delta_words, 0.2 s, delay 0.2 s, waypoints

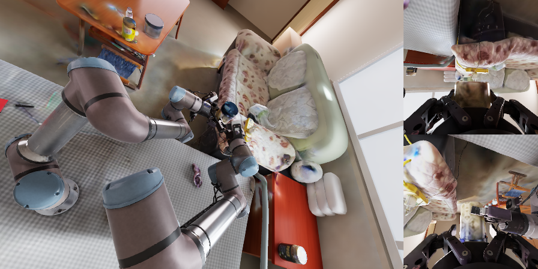R 438 570 440, 3 39 92, -100 0 3, 87. L 444 621 492, 98 21 -3, 3 0 100, 85. Camera 801, 40 79 46, 89 -45 0

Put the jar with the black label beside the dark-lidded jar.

R left 1 away 25 tipaway 0 open 1 L left 1 tipaway 0 close 40
